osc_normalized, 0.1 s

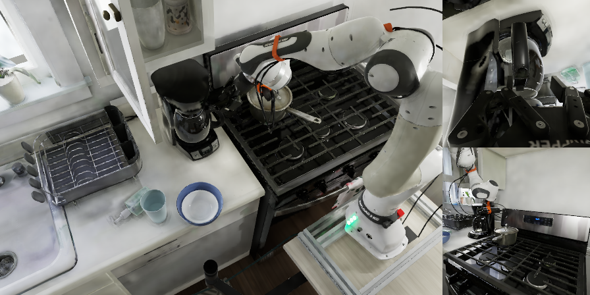R 604 253 213, 24 58 -78, -91 41 2, 61. Camera -188 714 1180, 51 -30 -81, -50 -86 0

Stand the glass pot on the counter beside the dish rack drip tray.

[0.001, -0.003, 0.001, 0.000, 0.000, 0.000, -0.37]
